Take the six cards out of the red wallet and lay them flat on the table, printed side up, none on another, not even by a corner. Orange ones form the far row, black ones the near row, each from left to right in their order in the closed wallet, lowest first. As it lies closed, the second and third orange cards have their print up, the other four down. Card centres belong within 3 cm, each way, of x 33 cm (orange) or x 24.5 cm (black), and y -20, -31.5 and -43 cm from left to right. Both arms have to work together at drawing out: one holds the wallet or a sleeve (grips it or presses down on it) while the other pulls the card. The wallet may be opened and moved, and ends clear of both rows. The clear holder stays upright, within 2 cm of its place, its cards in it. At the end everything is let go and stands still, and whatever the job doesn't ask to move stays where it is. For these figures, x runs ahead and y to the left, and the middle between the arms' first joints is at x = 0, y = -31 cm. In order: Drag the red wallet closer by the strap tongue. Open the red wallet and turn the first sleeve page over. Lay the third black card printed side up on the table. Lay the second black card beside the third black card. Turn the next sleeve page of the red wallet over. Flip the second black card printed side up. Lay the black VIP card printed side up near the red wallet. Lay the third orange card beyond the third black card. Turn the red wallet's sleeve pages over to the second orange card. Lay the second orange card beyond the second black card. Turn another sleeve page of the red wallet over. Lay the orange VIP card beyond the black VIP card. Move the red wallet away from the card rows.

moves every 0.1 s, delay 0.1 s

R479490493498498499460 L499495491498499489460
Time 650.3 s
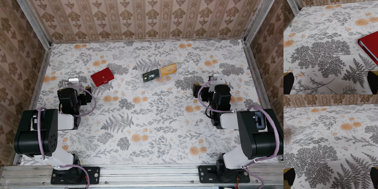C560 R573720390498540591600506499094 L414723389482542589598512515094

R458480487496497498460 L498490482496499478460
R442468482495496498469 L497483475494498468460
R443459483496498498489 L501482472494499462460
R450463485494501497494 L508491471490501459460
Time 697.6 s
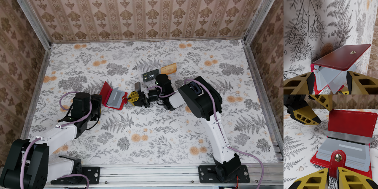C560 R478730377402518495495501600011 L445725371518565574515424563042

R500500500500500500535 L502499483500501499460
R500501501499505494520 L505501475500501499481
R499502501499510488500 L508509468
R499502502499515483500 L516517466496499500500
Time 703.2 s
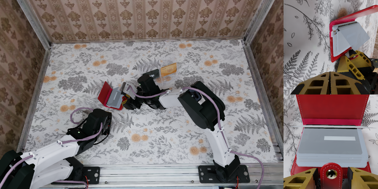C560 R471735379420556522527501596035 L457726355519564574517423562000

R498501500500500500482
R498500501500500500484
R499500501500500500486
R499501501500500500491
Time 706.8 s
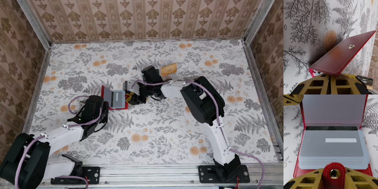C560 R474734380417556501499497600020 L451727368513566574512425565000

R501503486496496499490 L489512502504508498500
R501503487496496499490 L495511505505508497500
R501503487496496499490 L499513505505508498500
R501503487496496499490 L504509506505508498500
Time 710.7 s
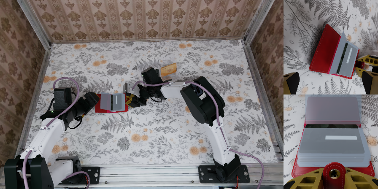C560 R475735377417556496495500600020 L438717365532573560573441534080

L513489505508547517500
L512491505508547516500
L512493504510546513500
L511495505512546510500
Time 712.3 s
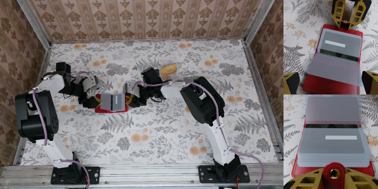C560 R475735377417556496495500600020 L446721378572568515526494404080

R500498502 L519505497508518480500
R500499502 L514497497505511483500
R500499502 L510488497503505486500
R500499501 L509488498501503487500
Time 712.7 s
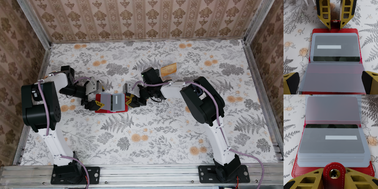C560 R475735377417556496495500600020 L449726377579561507508501400080

R500499502 L508489498499501488500
R500498501 L507490498498500489500
R500499501 L507490498497500489500
R500499502 L507490498497500489500
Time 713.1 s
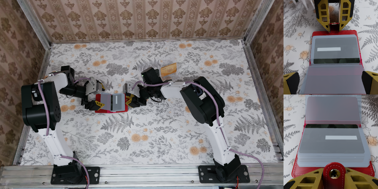C560 R475735377417556496495500600020 L450725377580560507506503400080

R500499502 L507491498497500489500
R500499501 L506491498497500489500
R500499502 L506491498497500490500
R500499502 L506491498497500490500
R500498501 L507491498497500490500
R500498501 L506491498497500490500
R500499501 L506491498497500490500
R500499501 L506491498497500490500
R500498502 L509498498497500490500
R500498502 L512506497496500490500
R500499501 L514513497496501490500
R500498502 L516519497497501491500
R500499502 L515519497497500492500
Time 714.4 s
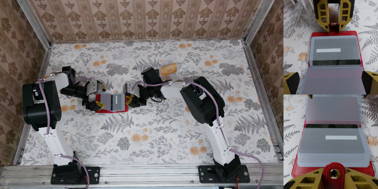C560 R475735377417556496495500600020 L451727377581558505505502400080

R500499501 L512516497498499492500
R500499502 L508512499498499492500
R500499501 L506510499498499492500
R500499501 L503508498497499492500
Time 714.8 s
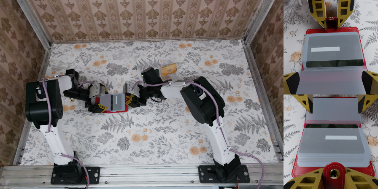C560 R475735377417556496495500600020 L452732377581558505504502400080

R500499502 L501506498498499492500
R500499502 L500502497498499492500
R500499501 L501497497498499492500
R500499502 L502492498498499492500
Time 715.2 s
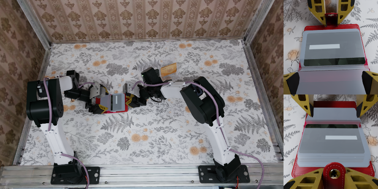C560 R475735377417556496495500600020 L452734377581558504504501400080

R500499502 L503488497498499492500
R500499502 L504488497498499492500
R500499501 L504488497498499492500
R500498502 L504488498498499492500
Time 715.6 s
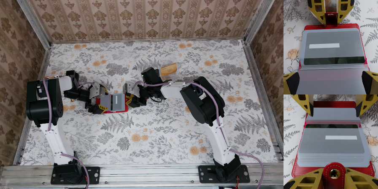C560 R475735377417556496495500600020 L452734377581558504504500400080

R500499502 L504488498498499492500
L504488498499499492500
R500499502 L504488499499499492500
R500498502 L504488499499499492500
R500499501 L504488499499499492500
R500499501 L504488499499499492500
R500499501 L504488499499499492500
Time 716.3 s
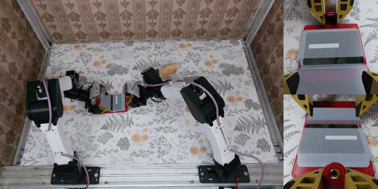C560 R475735377417556496495500600020 L452734376581558503504500400080

R500498501 L503489499499499493500
R500499502 L502491500500499495500
L501494501500500497500
R500498501 L501495501
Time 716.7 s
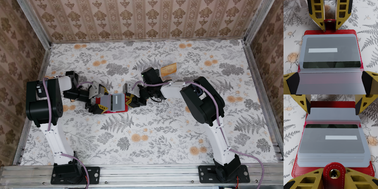C560 R475735377417556496495500600020 L453732376584554503505498400080

R500499501 L501496501
R500499501 L501497501
R500498502 L501498500
R500498502 L500498500
R500499502 L500498501
R500498502 L500498501
R500498502 L501498501
R500499502 L501498501
R500499501 L500498501
R500499501 L500498501
R500499502 L501498501
R500499501 L502501500501499498514
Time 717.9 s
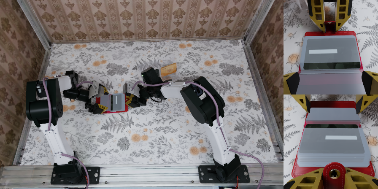C560 R475735377417556496495500600020 L453731376584554503505498400080

R500499502 L504503500501499498514
R500499501 L506505499501499499508
R500499501 L508506499
R500498501 L509506500
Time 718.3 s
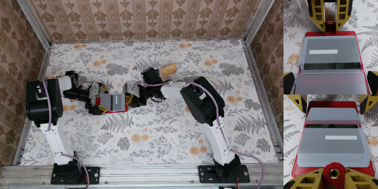C560 R475735377417556496495500600020 L453732376585553504505499400093

R500499502 L512504501
R500499502 L513503501
R500498502 L512503501
R500498502 L509502501
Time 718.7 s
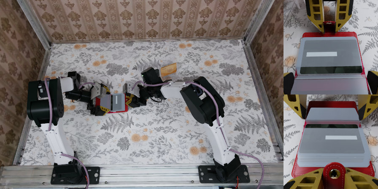C560 R475735377417556496495500600020 L455733376584553503505498400093

R500499501 L507501501
L506501500
R500499502 L505500500
R500499502 L505501500
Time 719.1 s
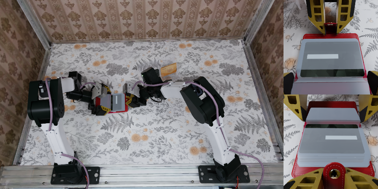C560 R475735377417556496495500600020 L456733376585553504506498400093

R500498502 L505501500
R500498502 L505500500
R500498502 L504500499
R500499502 L504500499
R500499502 L504500499
R500499501 L504500499
R500498502 L504500499
R500498502 L504500500
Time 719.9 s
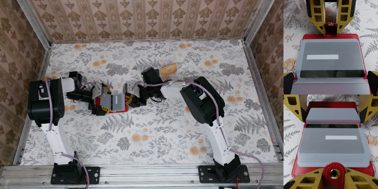C560 R475735377417556496495500600020 L456733376585553504506498400093

R500499502 L503500500
R500499502
R500499502
R500499502
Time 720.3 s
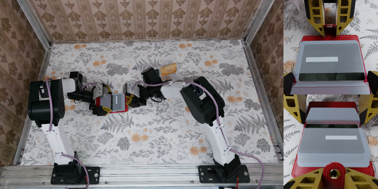C560 R475735377417556496495500600020 L457733376585553504506499400094

R500499502 L501501500
R500498502 L502502499
R500499501 L502502499
R499499501
R499499502
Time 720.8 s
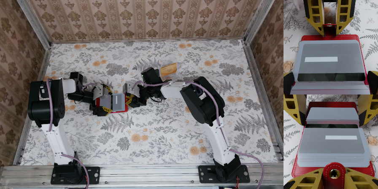C560 R475735377418556496495500600020 L457734376585553505506499400094

R500499502
R500499502
R499498502
R500499502
R499499502
R500499502
R500498502
R499498502
R499499502
R499498502
R499499502 L500499500
R499499502
R499498502
R500498502
R500498502
R499499502
R499499502
R499498502
R499499502
R499498502
R500499502
R499499502
R499499502
R500499502
R500499502
R499498502 L500499499500500500492
R499499502 L500499499500500500492
R499499502 L500499499500500500484
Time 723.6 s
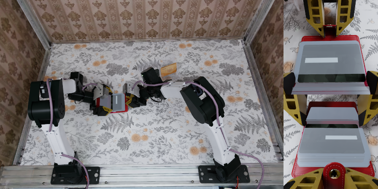C560 R475735376418557496495500600020 L458734376585553505506499400089

R499499502 L500500500500500500488
R500499502 L500500501500500500492
R500499502
R500499502
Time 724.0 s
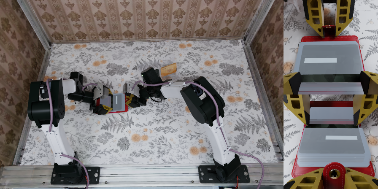C560 R475735376418557496495501600020 L458733375585553505506499400075

R500499501
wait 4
L500500500500500500519
L500500500500500500519
L500500500500500500511
L500500500
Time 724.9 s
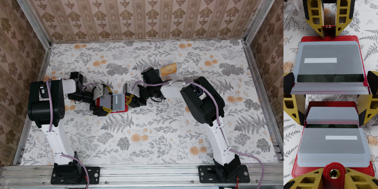C560 R475735376418557496495501600020 L458733375585553505506499400093

L500501500
L500500501
L500500500
L500500501
L500501500
L500502500
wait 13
L500502499499500500500
L499503499498500500500
L499503499
L500503499
L500503499
L500503499
L499503499
L499503499
L500502499
hold
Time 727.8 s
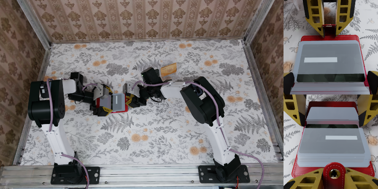C560 R475735376418557496495500600020 L458734376585553505506499400093

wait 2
L499501500499500500492
L499501500499500500492
L499501500499500500484
L499500500499500500488
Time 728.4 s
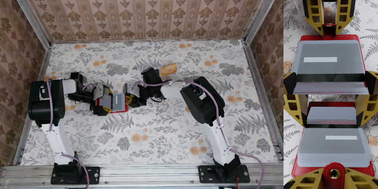C560 R475735376418557496495500600020 L458734375585553505506499400085

L499500500499500500491
L499500500499500500492
L499500500499500500492
hold
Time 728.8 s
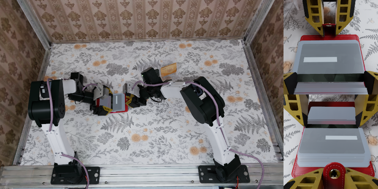C560 R475735376418557496495500600020 L458734375585553504506499400084

hold
hold
hold
hold
hold
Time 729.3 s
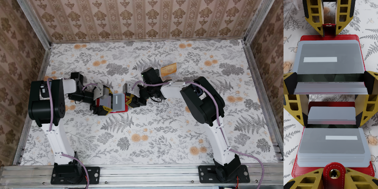C560 R475735376418557496495500600020 L458734375585553504506499400084

L495500499
L491499499
L488499498
L485499498
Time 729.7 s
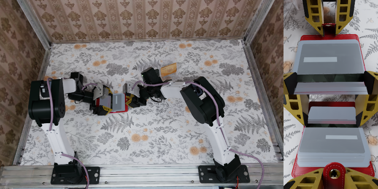C560 R475735376418557496495501600020 L457734376585553504505498400084

L483500498
L482500497
L476501497
L471501498
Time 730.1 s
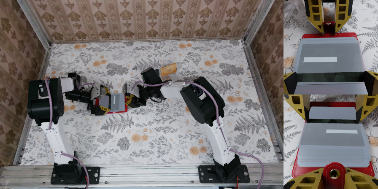C560 R474735376418556495495501600020 L454733375586551503505498400084

L472501497
L477500496
L480500496501501503490
L485501497500501503490
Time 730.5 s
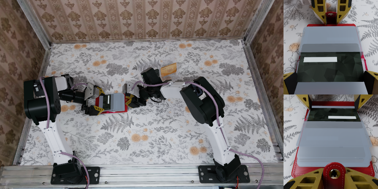C560 R474735376417556495495501600020 L447733375586550504506498400084

L486500497
L485499497500501503490
L483498497500500503490
L482498497499499503490
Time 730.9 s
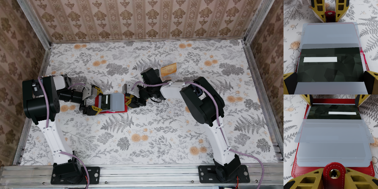C560 R474735376417556495494501600020 L446732375587550503504499400084

L481499498499499503490
R501500503 L483500499499498504490
R502500503 L484501500499498504490
R502500503 L485501500499498504490
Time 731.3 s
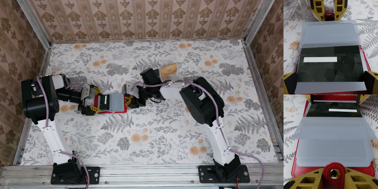C560 R474735375417556494494501600020 L445732374587549502503499400084

R502500503 L485501500499498504490
R502500503 L485502500499497504490
R502500503 L486502500499497504490
R502500503 L486502500499497504490
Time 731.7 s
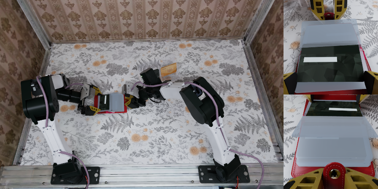C560 R474735375417556494494501600020 L444731374587549502503499400084

R501500503 L486502500499497504490
R502500503 L486502500499497504490
R501500503 L487502500499498504490
R501500503 L487502500499498504490
R501500503 L488502500499498504490
R501500503 L488502500499498504490
R501500503 L489502500499498504490
R501500503 L489502500499498504490
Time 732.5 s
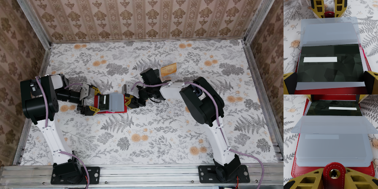C560 R474735375417556494494501600020 L444731374587549502503499400084

R501500503 L490502500499498504490
R501500503 L490502501499498504490
R501500503 L491502501499498504490
R501500503 L492501500499498504490
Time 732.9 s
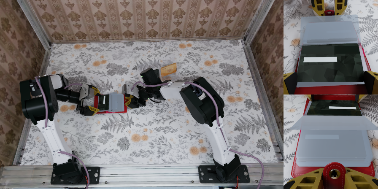C560 R474735375417556494494501600020 L443732374587550503504499400084

R501500503 L492501500499499503490
L496500500
hold
L502501497
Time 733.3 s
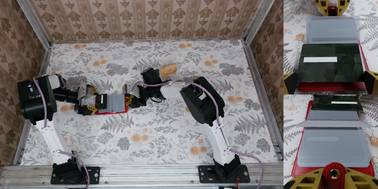C560 R474735376418556494493500600020 L440732375586551505507499400084

L502502496
R498499501 L502501496
L502501496
L502501496
L502501496
L502501496
L502501497
L502501497
L501500498
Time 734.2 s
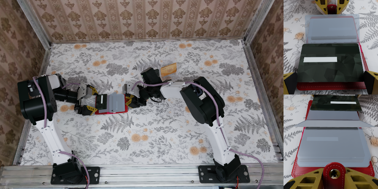C560 R474735376418557495494500600020 L440732375586552504506498400084

L501500498
L502499498
L502499498
L502499498
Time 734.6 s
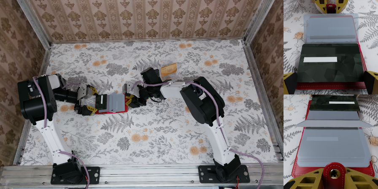C560 R474735376418557495495501600020 L440732375585552504506498400084

R499500499500499501526 L495480489499492510504
R499500499500499501526 L488460480498484519500
R498498499500499501518 L486457480498481521500
R498497498 L486464491500481519500
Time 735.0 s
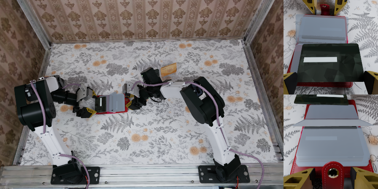C560 R475736376418558496496500600044 L439726369580560507512495401084

R497492497 L487487495496481514500
R496488497 L489503492492482511500
R492485496499499502500 L489502493494482510500
R489482495 L489495496498483511500
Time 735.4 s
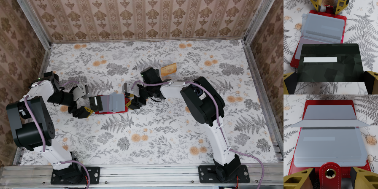C560 R474735377418558497496500600045 L437719365569571515529492405084

R482484493498498501500 L490492497500483511500
R476486493499498500500 L490492498500484511500
R470486490499497499500 L490494497500484510500
R471492487498497497500 L491495497499484510500
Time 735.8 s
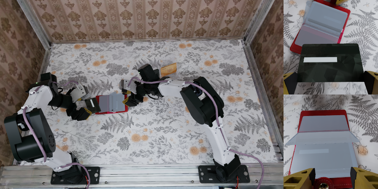C560 R470730379418557499498499600045 L434717362559578520544490411084

R474496487496498493500 L492495496499484511500
R477500488495498490500 L492494497499485511500
R476506488494498488500 L492494496499484511500
R476514486494498486500 L491494495499484510500
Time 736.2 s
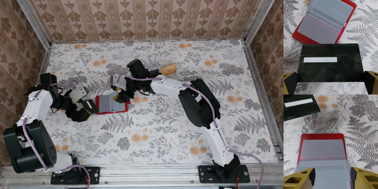C560 R460720379419559501498495600045 L432715359549584524557490418084

R477527484493499485500 L491495492498484510500
R478537483492499485500 L491494491497484510500
R485545485492499487500 L492495490497484510500
R490549487493499489500 L492495490496484510500
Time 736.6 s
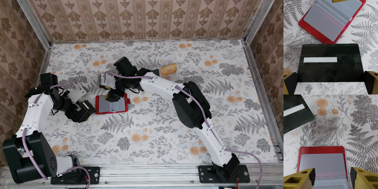C560 R451720379424565501497495600045 L430713356538589526568493427084

R498546488494499491500 L492495490497483510500
R500540490495498494500 L493495490497483510500
R501529490496497497500 L503497489491480511500
R502523490496497499500 L512499487483477512500
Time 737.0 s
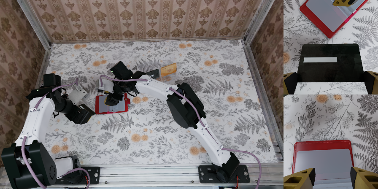C560 R450728378429570500498498600045 L430712352527593524578494438084

R507512490496497500500 L521501487477473513500
R512501489496497501500 L523501489475469513500
R521486490497496503500 L525504486473467514500
R530467494499496507500 L526504483472466514500
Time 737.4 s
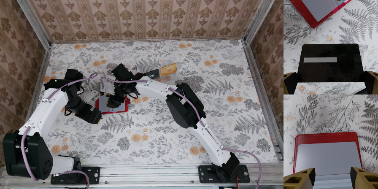C560 R453732376431573498499501600045 L439713347514599501588488455084

R544456495501498508500 L527503482472466515500
R553455493502498507500 L528503481472467514500
R558462488502498506500 L529503479472468514500
R558470486502498505500 L532503477470468512500
